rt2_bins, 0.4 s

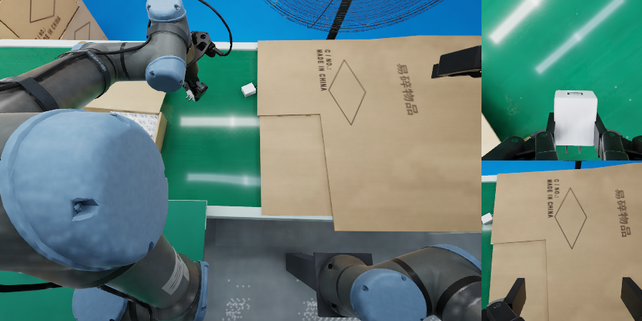R 370 -345 423, 48 -1 -88, -3 -100 -1, 87. L 556 168 69, -1 0 -100, -64 -77 1, 34. Camera 109 4 760, 31 1 -95, 2 -100 -1

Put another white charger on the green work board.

0 128 128 128 128 128 128 0 53 185 131 128 128 88 254
